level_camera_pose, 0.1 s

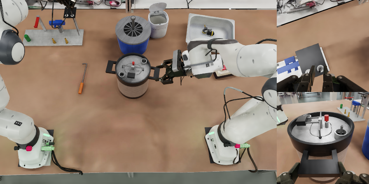R 120 1060 611, -84 53 12, 14 0 99, 77. L -386 968 1003, 8 97 23, 95 0 -32, 20. Camera 1250, 2 91 42, 100 -2 0
R530765403416553512514500599077 L404742501508597523595500468020

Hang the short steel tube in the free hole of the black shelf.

R530765403416553512514500599038 L411737494508597521594499466020
